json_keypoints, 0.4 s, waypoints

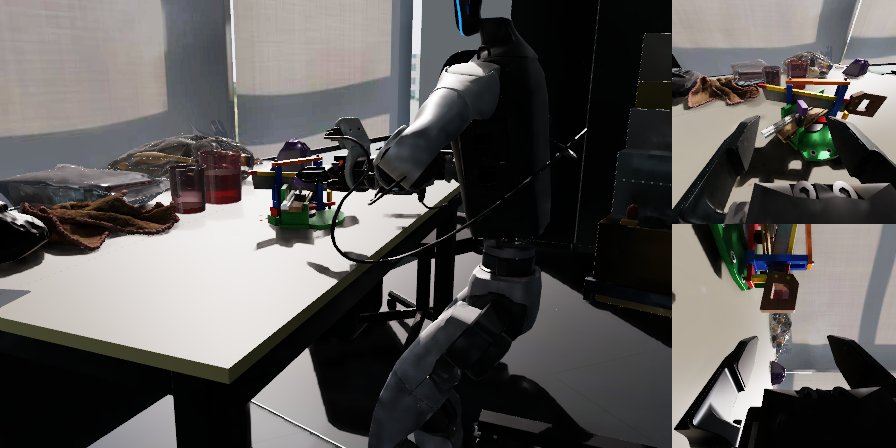R 256 -135 88, 95 30 -2, 1 1 100, 76. L 277 104 115, 95 -30 -13, -30 -95 -3, 70. Camera -254 1065 312, 44 -86 -26, -89 -46 0
{"right": {"points": [141.7, -171.4, 90.2, 255.5, -136.0, 40.4, 256.8, -134.9, 136.0]}, "left": {"points": [163.1, 139.3, 130.4, 263.0, 60.7, 113.5, 290.3, 146.6, 115.8]}}

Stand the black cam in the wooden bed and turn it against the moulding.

{"right": {"points": [141.8, -170.4, 93.6, 256.6, -134.5, 45.9, 256.1, -134.7, 142.5]}, "left": {"points": [163.1, 139.3, 130.4, 263.0, 60.7, 113.4, 290.3, 146.7, 115.8]}}
